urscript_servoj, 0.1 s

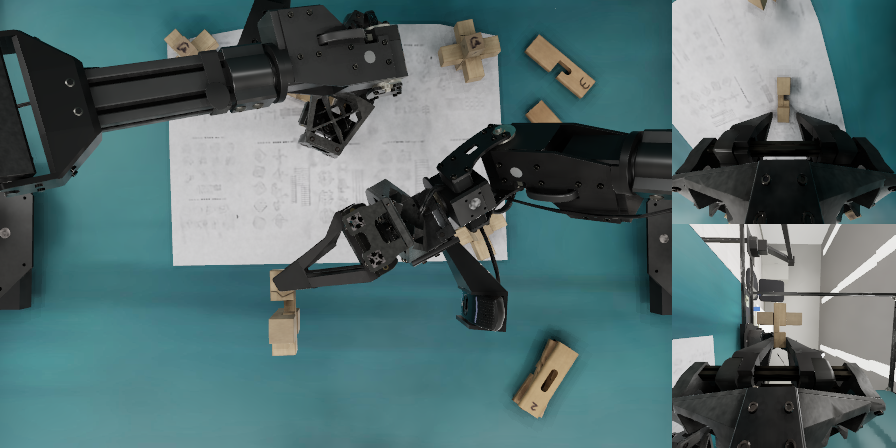R joints -12 12 33 -51 -58 -56, -39 43 232, -50 86 -1, 1 1 100, 19. L joints 17 43 -19 8 79 -146, 167 16 21, 8 24 -97, 94 -34 -1, 41. Camera -4 6 698, 2 0 -100, 1 -100 0
servoj([-0.2107, 0.2176, 0.5697, -0.8919, -1.0129, -0.9823]) # right
rq_move(181) # right
servoj([0.2911, 0.7464, -0.3395, 0.1448, 1.3764, -2.5412]) # left
rq_move(92) # left

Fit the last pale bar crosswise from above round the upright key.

rq_move(255) # right
servoj([0.2909, 0.7451, -0.3320, 0.1450, 1.3754, -2.5391]) # left
rq_move(95) # left
